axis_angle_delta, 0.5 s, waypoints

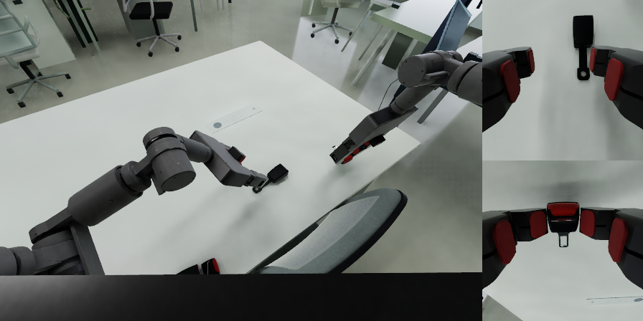R 720 -423 54, 21 10 -97, -45 89 0, 30. L 636 -43 82, 42 -44 -79, -80 -60 -9, 106. Base. Head 0 52. Camera 139 -2 764, 62 -1 -79, -1 -100 0

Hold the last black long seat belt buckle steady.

right gripper: 2.0
left rotation: 0.90 0.43 0.05 0.1
base: 0.0 -2.4 -0.2
